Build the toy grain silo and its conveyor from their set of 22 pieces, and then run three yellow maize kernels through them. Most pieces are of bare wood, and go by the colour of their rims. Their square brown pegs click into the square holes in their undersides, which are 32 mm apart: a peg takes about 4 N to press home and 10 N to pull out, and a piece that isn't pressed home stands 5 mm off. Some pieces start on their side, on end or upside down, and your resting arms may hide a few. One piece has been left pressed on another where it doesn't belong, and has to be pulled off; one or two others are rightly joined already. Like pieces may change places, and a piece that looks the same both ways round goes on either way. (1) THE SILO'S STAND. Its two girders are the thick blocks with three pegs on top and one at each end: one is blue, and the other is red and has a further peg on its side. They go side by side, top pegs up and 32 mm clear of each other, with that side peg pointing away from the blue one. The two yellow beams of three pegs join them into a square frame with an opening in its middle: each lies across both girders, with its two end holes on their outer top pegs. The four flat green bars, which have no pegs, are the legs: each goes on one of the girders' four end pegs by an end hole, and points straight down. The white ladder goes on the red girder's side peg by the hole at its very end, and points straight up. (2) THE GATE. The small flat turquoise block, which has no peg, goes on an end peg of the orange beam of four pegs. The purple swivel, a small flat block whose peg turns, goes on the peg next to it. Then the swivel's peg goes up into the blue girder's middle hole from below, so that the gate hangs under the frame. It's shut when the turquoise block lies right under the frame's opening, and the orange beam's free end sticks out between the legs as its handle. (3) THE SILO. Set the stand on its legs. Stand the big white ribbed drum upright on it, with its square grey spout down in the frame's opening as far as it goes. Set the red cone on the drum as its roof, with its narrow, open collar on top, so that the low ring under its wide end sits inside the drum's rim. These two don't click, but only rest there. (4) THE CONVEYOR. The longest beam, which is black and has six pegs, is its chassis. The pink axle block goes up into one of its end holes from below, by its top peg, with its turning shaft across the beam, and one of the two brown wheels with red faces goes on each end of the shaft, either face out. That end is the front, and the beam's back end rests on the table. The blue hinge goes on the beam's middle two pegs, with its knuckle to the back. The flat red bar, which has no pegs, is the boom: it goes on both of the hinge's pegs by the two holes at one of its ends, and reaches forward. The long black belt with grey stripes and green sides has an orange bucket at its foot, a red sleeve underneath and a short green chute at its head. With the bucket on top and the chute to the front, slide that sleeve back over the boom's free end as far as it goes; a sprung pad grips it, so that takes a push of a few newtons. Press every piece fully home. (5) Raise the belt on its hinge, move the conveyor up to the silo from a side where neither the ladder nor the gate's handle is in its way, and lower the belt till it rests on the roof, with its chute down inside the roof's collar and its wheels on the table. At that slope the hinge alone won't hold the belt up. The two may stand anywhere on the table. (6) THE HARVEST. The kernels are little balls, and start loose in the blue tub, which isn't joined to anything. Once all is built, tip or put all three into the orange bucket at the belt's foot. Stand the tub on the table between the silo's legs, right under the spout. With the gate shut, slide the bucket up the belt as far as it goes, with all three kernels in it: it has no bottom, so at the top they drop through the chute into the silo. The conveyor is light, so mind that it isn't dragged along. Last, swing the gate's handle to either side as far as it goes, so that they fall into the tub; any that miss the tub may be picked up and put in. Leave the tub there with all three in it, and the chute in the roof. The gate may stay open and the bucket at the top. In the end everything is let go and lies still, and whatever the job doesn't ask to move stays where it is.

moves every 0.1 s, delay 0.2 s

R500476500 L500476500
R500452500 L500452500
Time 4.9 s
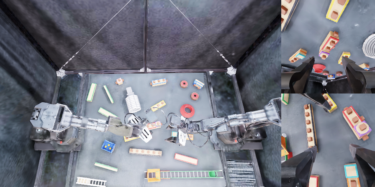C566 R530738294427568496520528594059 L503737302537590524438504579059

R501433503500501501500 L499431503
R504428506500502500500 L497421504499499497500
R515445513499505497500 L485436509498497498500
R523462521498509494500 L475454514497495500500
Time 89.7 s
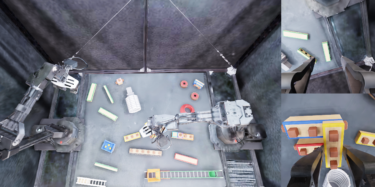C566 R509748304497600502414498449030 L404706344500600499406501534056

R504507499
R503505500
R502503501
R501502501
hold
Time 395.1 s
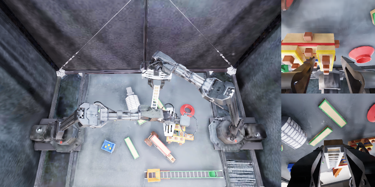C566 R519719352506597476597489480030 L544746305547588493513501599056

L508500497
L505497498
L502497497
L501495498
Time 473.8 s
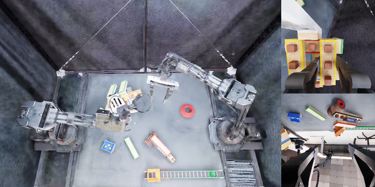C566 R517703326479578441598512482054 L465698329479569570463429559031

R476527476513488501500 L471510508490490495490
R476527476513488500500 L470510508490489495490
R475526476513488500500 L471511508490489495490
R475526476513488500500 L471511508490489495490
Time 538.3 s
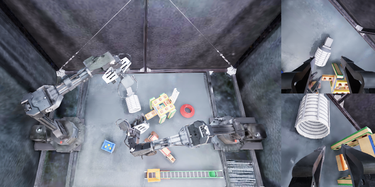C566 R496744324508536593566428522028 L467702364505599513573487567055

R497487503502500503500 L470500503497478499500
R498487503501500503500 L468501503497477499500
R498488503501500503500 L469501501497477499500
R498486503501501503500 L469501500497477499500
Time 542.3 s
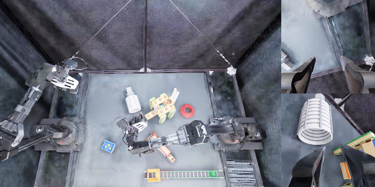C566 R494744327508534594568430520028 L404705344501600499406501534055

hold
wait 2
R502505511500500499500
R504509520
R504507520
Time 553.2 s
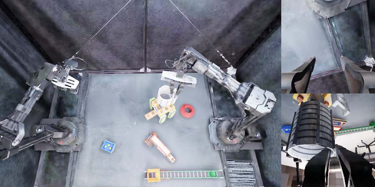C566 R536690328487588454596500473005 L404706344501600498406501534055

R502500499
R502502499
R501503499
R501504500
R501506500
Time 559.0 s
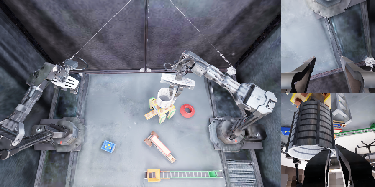C566 R536695327486588454596501473005 L404706344500600498406501534055

R504499495
R504500496
R504500496
R504500497
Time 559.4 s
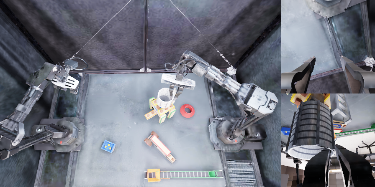C566 R536695327486588454596501473005 L404706344500600498406501534055

R504500496
R503500497
R503499497
R502499498
R501499498
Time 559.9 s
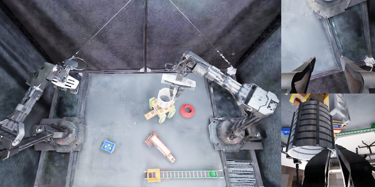C566 R536696327486588454596501473005 L404706344500600498406501534055

R501498498
R500498499
R500498498
hold
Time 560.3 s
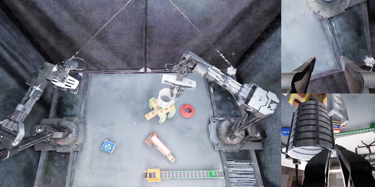C566 R537696326487588454596500473005 L404706344500600498406501534055

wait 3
R498500501499500500496
R497500502497500500496
R497504504497500499496
R497508506497500499496
R497510506
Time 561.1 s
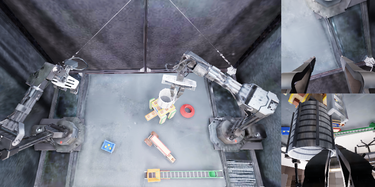C566 R537695326487587453596500473005 L404706344500600498406501534055

R500500500500500500496
R500500500
hold
hold
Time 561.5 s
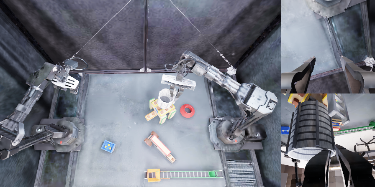C566 R537695326488586451596499474005 L404706344500600498406501534055

R499501502499500500496
R499502505498500499496
R499505505
R499509506498500498496
R499508506
R500500500500500500496
hold
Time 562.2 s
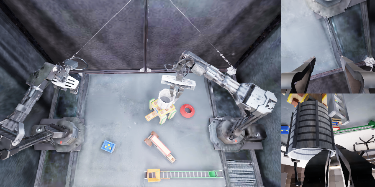C566 R537696326489586450597498474005 L404706344500600498406501534055

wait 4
R499501502499500499496
R499502503
R499506504498500498496
R498509504
R498508505
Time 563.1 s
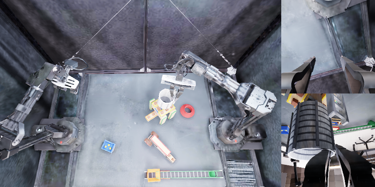C566 R537695326489586450597497474005 L404706344500600498406501534055

R499510504
R499512504
R499512503
R500512504
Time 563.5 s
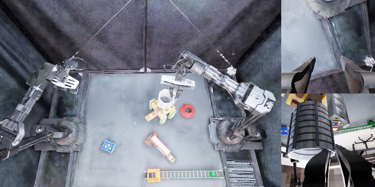C566 R537697326490585449597496475005 L404706344500600498406501534055

R499513504
R499512504
R500513503
R500514504
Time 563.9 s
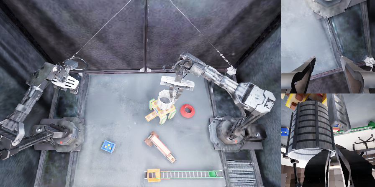C566 R537699326490585449597496474005 L404706344500600498406501534055

R500512503
R500512503
R500513503
R500512503
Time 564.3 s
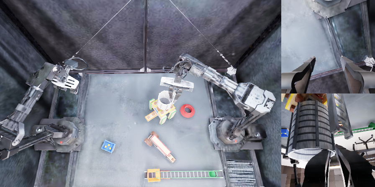C566 R537701326490585449597496474005 L404706344500600498406501534055

R500509504
R500507503
R500507503
R500507503
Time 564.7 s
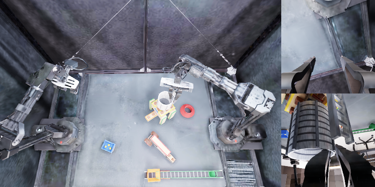C566 R537703326489585449597497474005 L404706344500600498406501534055

R500507503
R500500500500500500496
R500500500
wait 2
R500500501500500500526
R500500501500500500526
R499500501500500500519
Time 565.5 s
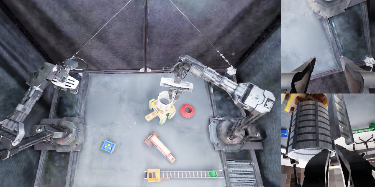C566 R537703326489585449597497474007 L404706344500600498406501534055

R498499502
R500484511
R503470519
R512464520505495501500
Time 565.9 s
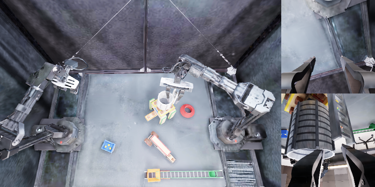C566 R536702326490585448597497475029 L404706344500600498406501534055

R519466518509491502500
R525473509512486502500
R528477503513484502500
R528482501514483503500
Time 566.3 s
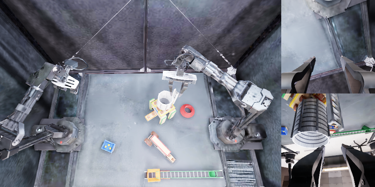C566 R540693332493588452599499484029 L404706344500600498406501534055

R528488501514483503500
R528493499514482503500
R527497499514483502500
R526499499514483502500
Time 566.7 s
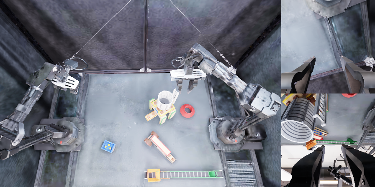C566 R549689333498593464600503502029 L404706344500600498406501534055

R526500500514483502500
R524514501513484502500
R522527501512486502500
R517530501510489502500
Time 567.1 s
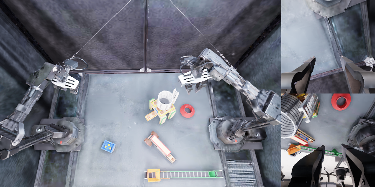C566 R560689333501598482596504528029 L404706344500600498406501534055

R511534501507492501500
R508537501505494500500
R507541501504495500500
R504528501503497500500
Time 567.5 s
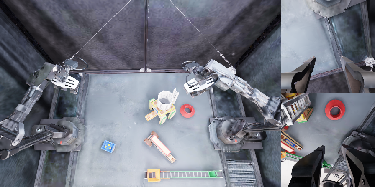C566 R566700334500600492591503540029 L404706344500600498406501534055

R503529501503497500500
R503534501503497500500
R504541500503496500500
R503529500502497500500
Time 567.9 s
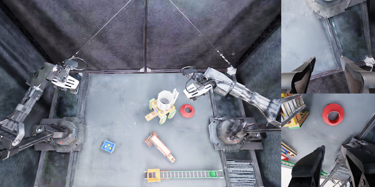C566 R567712334500600496590502544029 L404706344500600498406501534055

R503529500502497500500
R503534500502497500500
R503538500502497500500
R503530500
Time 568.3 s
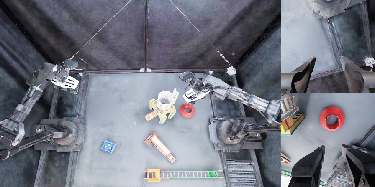C566 R569723334499600498588501547029 L404706344500600498406501534055

R502526501501498500500
R502524501
R501522501501498499500
R502518501
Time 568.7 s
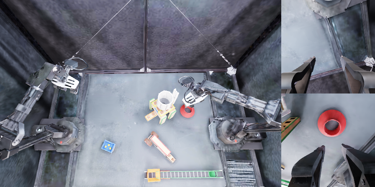C566 R570733334498600500587502549029 L404706344500600498406501534055

R501516501
R501514500
R501512500
R501511500500499499500
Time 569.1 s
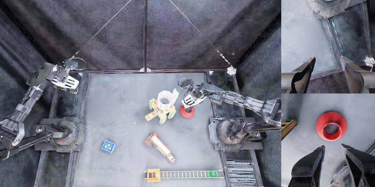C566 R570738334498600501587501550029 L404706344500600498406501534055

R501511500
R501510500501499499500
R501508500
R501506499
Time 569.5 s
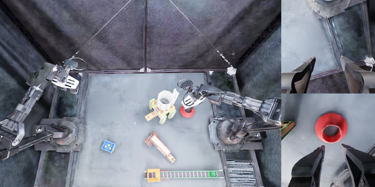C566 R570741334498600501586501550029 L404706344500600498406501534055

R501504499
R501503499
R500503500
R500502500
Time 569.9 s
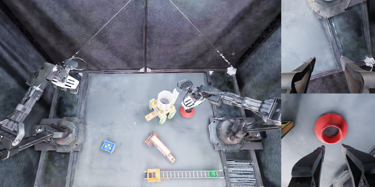C566 R570742334498600502586500551029 L404706344500600498406501534055

R500502500
hold
hold
hold
hold
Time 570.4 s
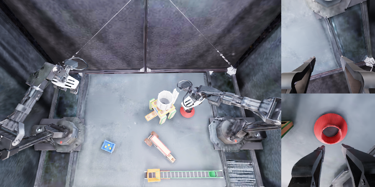C566 R571743334499600502586500551029 L404706344500600498406501534055

hold
R500500500500499501530
R500500500500500501530
R501503499499500500518
R502505499
R502508498
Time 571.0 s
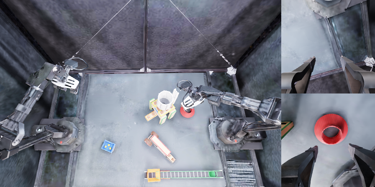C566 R570743334499600502586500551056 L404706344500600498406501534055

R503509499
R503509498
R503510498499499499500
R503510498
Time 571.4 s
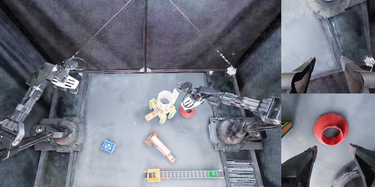C566 R571745334499600502586500551058 L404706344500600498406501534055

R503510498
R503509498
R503508498499500499500
R502508499
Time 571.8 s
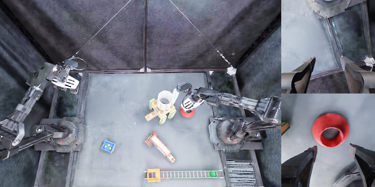C566 R571748333500600501586500551058 L404706344500600498406501534055

R502509499
R502509499
R501510498
R501510499499500501500
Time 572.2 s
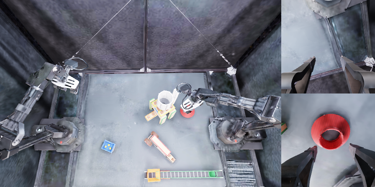C566 R572751333500600501586499551058 L404706344500600498406501534055

R501510499
R502507499
R502507500
R503508500
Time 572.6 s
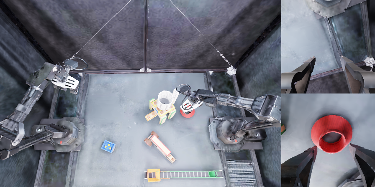C566 R571754333499600500586500551058 L404706344500600498406501534055

R503509500
R502509500
R502508500
R500504501
